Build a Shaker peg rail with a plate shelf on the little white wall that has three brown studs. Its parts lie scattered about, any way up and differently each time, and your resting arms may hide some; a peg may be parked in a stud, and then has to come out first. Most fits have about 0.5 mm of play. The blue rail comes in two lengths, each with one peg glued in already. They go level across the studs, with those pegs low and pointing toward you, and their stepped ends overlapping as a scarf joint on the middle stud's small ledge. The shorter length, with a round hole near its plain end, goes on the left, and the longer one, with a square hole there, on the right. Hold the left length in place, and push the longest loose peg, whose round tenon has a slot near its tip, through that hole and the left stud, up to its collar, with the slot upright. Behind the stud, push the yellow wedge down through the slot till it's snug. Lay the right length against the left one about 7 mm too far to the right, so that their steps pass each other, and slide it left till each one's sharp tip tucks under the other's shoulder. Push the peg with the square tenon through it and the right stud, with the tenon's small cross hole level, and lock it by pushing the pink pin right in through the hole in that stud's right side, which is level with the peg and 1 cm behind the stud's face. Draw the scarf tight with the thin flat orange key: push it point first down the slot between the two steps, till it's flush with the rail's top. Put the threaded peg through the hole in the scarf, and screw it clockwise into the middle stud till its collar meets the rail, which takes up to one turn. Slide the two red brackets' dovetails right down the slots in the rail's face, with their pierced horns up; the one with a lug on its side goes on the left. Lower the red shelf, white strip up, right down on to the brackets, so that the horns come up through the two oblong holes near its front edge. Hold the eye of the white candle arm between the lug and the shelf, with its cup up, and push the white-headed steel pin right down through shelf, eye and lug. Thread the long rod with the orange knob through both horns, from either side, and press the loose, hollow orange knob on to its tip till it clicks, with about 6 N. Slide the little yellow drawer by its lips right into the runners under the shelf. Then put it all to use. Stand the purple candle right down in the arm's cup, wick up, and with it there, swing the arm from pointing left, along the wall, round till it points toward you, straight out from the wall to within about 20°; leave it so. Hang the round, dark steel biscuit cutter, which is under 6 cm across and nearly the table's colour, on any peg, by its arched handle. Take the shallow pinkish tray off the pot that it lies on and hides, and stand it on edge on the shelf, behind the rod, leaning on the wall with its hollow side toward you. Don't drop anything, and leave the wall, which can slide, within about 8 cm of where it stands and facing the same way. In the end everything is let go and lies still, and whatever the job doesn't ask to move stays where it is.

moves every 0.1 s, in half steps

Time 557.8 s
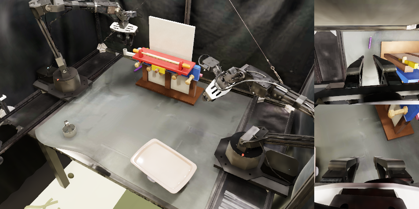C543 R546663437460580544429504429029 L459669558520595523587494451024

L536640519500522508500
L544636496498526511500
L539618484496522510500
L530604481498518509500
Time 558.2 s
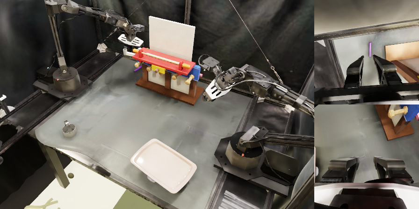C543 R546663437460580544429504429029 L467688561519596522580498441024

L519584479496512507500
L509570481495508506500
L500548482495504506500
L496532483496502504500
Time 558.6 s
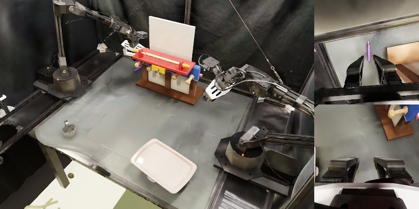C543 R546663437460580544429504429029 L469697561518596521578499438024

L496520483
L495520482
L495518482
L495518482
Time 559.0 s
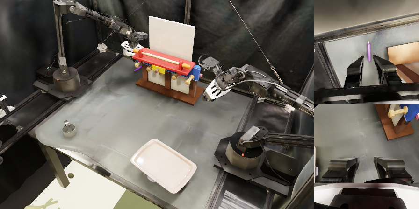C543 R546663437460580544429504429029 L468698561517596521578500437024

L498514482
L499508486
L501504493
hold
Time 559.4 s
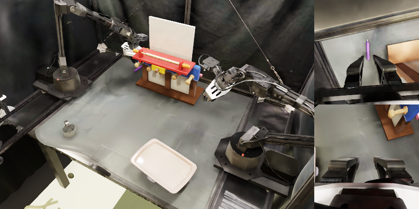C543 R546663437460580544429504429029 L468699559516597520578500437024

hold
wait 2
L501506501500502500507
L503512503500502500507
L503514503
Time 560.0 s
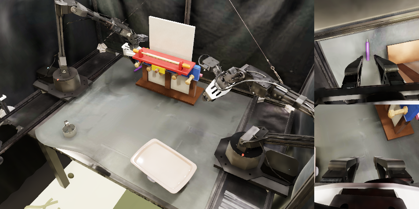C543 R546663437460580544429504429029 L469700559517597520578499437030

L502516504
L500516506
L499516504
L497516506
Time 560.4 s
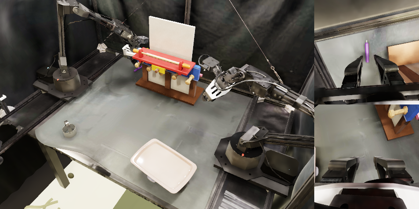C543 R546663437460580544429504429029 L470703559517597519577499437030

L499516507
L497514506
L498512509
L498514509
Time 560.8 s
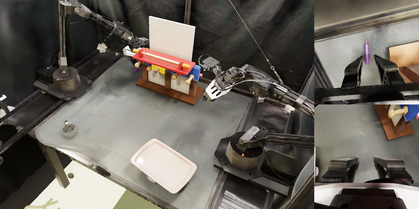C543 R546663437460580544429504429029 L470705559517597519577499436030

L498512509
L499512507
L498514509
L496512507
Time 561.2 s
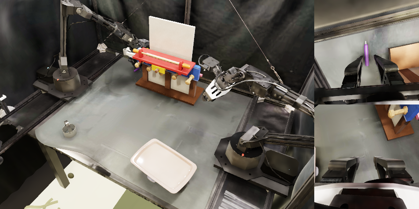C543 R546663437460580544429504429029 L470708559517597519577499436030

L496508507
L493508507
L496506507
L496506507
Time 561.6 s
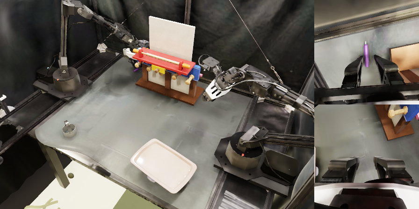C543 R546663437460580544429504429029 L470709559517597519577499436030

L495506509
L495506509
L495506509
L495506509
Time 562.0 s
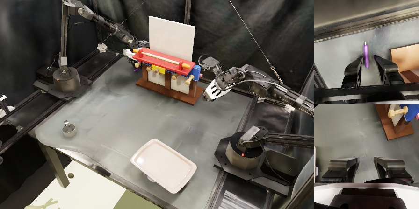C543 R546663437460580544429504429029 L471710560517597519577499436030

L500500500500500500500
hold
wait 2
L499500501500500500470
L499500501500500500470
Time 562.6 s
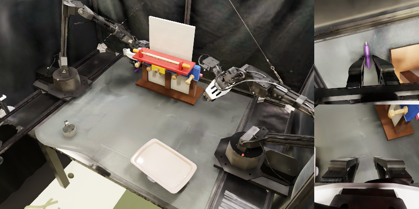C543 R546663437460580544429504429029 L471710560517597519577499436015

L499500501500500500482
L499500501500500500490
L497500503500500500490
L499500501500500500490
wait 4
L499486499
L497472500499500501490
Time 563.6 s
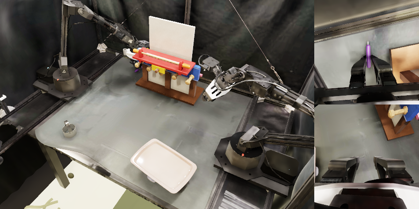C543 R546663437460580544429504429029 L470710559517597519577499436011

L496452502501500501490
L502436507
L491424519514500496490
L477420528522502496490
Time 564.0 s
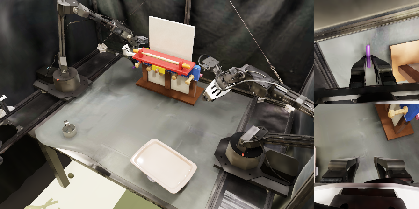C543 R546663437460580544429504429029 L467701560515596522576503436011

L454404536534504495490
L435396539541502496490
L425386538548498495490
L422382532552498496490
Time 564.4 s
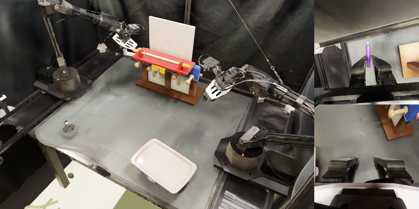C543 R546663437460580544429504429029 L455684567516588544578516439011

L427380521558494493490
L430382515562488488490
L448384498567486480490
L460384488571486472490
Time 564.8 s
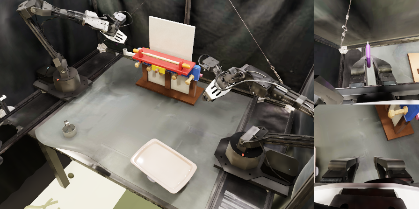C543 R546663437460580544429504429029 L444667568517569570584527453011

L483392468572498459490
L496400456570508452490
L513412441564524447490
L519420431558534445490
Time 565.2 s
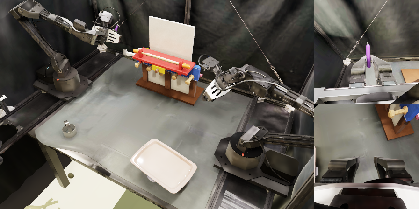C543 R546663437460580544429504429029 L441650558536525590590515460011

L530432416547544448490
L539442406540548450490
L546456398532548459490
L551464395525546466490
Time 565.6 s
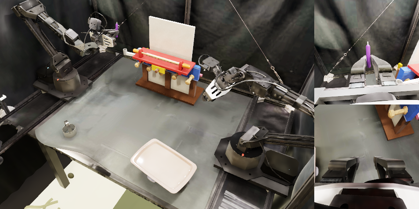C543 R546663437460580544429504429029 L446641542561492579579499438011

L553476400520538478490
L550486405516532482490
L543498423514522488490
L536502436510516492490
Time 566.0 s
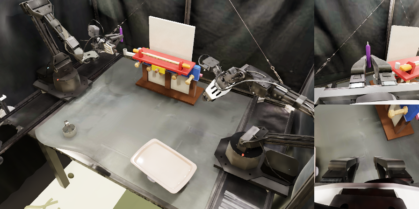C543 R546663437460580544429504429029 L453641529573481566567497426011

L523508459505510494490
L516516474504506496490
L509520484
L508524488
